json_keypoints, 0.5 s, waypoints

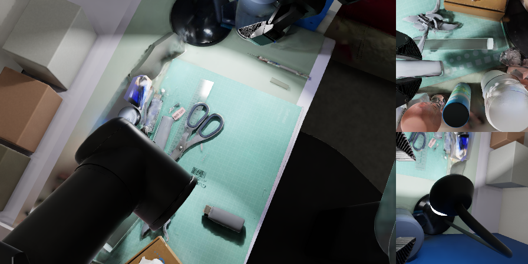R 272 -243 200, 57 4 -82, 12 -99 4, 105. L 349 109 66, 13 1 -99, 95 -27 12, 27. Camera 197 142 878, 9 -21 -97, -91 -40 0
{"right": {"points": [203.2, -248.1, 298.7, 264.4, -181.3, 198.2, 279.5, -305.5, 202.7]}, "left": {"points": [333.1, 108.0, 185.0, 371.2, 102.8, 68.9, 326.3, 115.7, 63.1]}}

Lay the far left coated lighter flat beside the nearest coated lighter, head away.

{"left": {"points": [278.6, 82.8, 185.4, 308.8, 92.7, 67.8, 269.5, 80.9, 64.0]}}
